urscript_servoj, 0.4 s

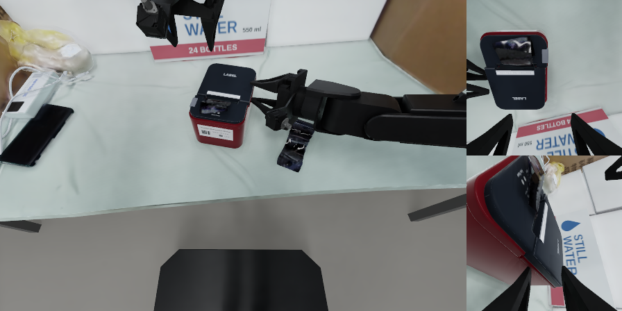R joints -66 43 99 -107 4 -9 9, 549 -21 96, 51 83 -22, 38 1 92, 33. L joints 115 -24 -113 103 -44 -56 55, 557 95 202, 9 -2 -100, 20 98 0, 62. Torso joints 140. Base. Camera 216 24 408, 50 1 -87, 0 -100 0
servoj([-1.1580, 0.7470, 1.7354, -1.8726, 0.0706, -0.1563, 0.1533]) # right
rq_move(172) # right
servoj([2.0041, -0.4144, -1.9678, 1.7901, -0.7750, -0.9771, 0.9605]) # left
rq_move(98) # left
set_torso([0.140])
set_base([0.000, 0.000, 0.0000])

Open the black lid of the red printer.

servoj([-1.2265, 0.7529, 1.6847, -1.8716, -0.2819, -0.0120, 0.0699]) # right
rq_move(194) # right
rq_move(99) # left
set_base([0.000, 0.000, 0.0001])
